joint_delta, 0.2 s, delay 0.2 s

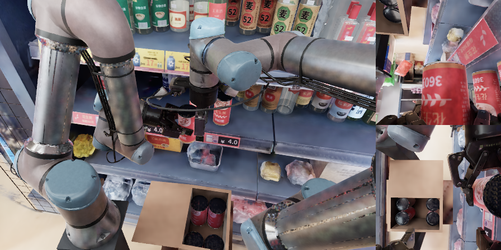R joints 122 -108 123 -104 -89 127, 219 -4 -146, -2 0 -100, 100 -8 -2, 87. L joints 60 -61 151 -236 -140 28, 311 35 -213, 7 -94 -34, 100 7 0, 66. Camera -328 -6 373, 74 6 -67, 8 -100 0

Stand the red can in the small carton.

R494500472522495494499 L458509519458517479460
